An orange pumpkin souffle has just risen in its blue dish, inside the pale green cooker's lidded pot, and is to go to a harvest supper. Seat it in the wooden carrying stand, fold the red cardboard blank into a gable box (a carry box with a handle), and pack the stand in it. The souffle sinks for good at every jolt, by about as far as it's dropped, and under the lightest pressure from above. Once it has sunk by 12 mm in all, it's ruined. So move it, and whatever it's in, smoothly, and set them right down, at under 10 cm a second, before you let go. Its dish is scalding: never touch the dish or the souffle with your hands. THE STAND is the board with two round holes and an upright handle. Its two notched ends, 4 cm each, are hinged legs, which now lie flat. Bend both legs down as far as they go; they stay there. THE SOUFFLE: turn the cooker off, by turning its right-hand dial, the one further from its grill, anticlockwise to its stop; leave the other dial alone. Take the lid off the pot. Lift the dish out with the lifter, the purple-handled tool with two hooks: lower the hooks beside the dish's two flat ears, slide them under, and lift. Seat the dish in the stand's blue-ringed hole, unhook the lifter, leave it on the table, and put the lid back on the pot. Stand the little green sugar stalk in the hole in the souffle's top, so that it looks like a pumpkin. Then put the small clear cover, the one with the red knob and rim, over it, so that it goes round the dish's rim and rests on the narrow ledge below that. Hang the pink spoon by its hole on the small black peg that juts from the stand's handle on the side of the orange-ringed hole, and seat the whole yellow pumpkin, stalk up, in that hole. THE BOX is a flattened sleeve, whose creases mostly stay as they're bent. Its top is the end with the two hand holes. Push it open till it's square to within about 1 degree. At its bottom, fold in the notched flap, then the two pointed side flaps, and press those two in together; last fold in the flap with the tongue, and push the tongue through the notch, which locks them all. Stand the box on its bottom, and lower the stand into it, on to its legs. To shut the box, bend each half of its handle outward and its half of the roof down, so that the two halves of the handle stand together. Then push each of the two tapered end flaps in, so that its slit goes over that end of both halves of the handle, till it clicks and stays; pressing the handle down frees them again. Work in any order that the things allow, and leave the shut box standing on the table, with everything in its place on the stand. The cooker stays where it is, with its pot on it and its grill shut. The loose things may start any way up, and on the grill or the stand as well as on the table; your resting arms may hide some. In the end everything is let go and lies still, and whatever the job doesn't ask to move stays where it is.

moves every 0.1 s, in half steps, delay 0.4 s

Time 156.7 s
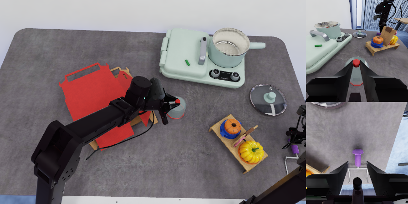C562 R643705320499600495600500493054 L530687353588540525527501404019

R482480567545514486500
R482480567545514486500
R484478567545514488500
R486476567547514488500
